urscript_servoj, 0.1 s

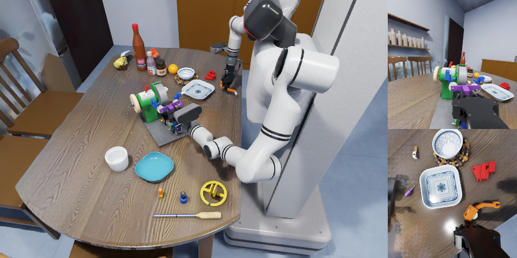R joints 1 50 -138 -114 -116 -44 252, 149 -350 46, 6 11 -99, -61 -78 -12, 9. L joints -11 -110 141 74 162 -18 168, 371 -39 127, 63 -75 -20, -75 -65 8, 18. Camera 158 725 807, 11 -70 -71, -99 -15 -1
servoj([0.0142, 0.8719, -2.4079, -1.9956, -2.0196, -0.7729, 4.4049]) # right
rq_move(218) # right
servoj([-0.1888, -1.9160, 2.4653, 1.2998, 2.8324, -0.3117, 2.9238]) # left
rq_move(185) # left

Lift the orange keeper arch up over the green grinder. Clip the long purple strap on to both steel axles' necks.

rq_move(255) # right
servoj([-0.1970, -1.9141, 2.4922, 1.2860, 2.7254, -0.3280, 3.0595]) # left
rq_move(255) # left
